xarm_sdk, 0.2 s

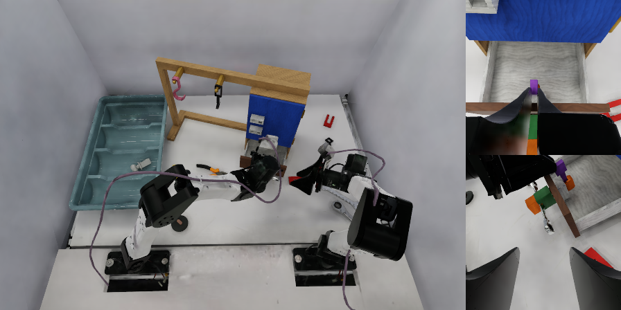R 256 -236 106, 46 86 -24, 76 -52 -39, 59. L 341 -126 110, 91 -26 -33, -27 -96 2, 9. Camera -167 10 942, 53 -2 -85, -2 -100 1
right.set_servo_cartesian([256.2, -235.9, 106.2, -121.1, -62.7, 0.0])
right.set_gripper_position(542)
left.set_servo_cartesian([340.6, -125.5, 110.0, 176.4, -70.9, -12.1])
left.set_gripper_position(78)

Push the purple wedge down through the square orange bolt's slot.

right.set_servo_cartesian([256.0, -235.9, 106.0, -121.1, -62.7, 0.0])
right.set_gripper_position(548)
left.set_servo_cartesian([340.9, -125.9, 110.0, 176.3, -71.0, -12.0])
left.set_gripper_position(0)
